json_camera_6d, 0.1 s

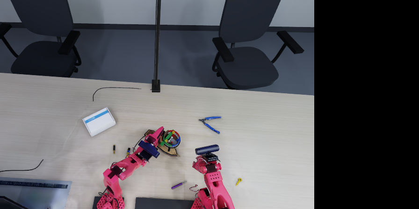R 161 241 795, -11 12 99, 57 -81 16, 15. L 19 103 793, 61 -72 33, 6 46 89, 12. Camera 878, 3 -56 -82
{"right": {"position": [0.161, 0.241, 0.795], "rotation": [-0.817, -0.577, -0.018, 0.567, -0.807, 0.163], "gripper": 0.015}, "left": {"position": [0.019, 0.103, 0.793], "rotation": [0.792, 0.518, -0.323, 0.064, 0.456, 0.888], "gripper": 0.012}}

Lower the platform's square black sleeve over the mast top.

{"right": {"position": [0.161, 0.241, 0.795], "rotation": [-0.817, -0.577, -0.018, 0.567, -0.807, 0.164], "gripper": 0.015}, "left": {"position": [0.018, 0.107, 0.799], "rotation": [0.792, 0.517, -0.324, 0.078, 0.440, 0.895], "gripper": 0.012}}
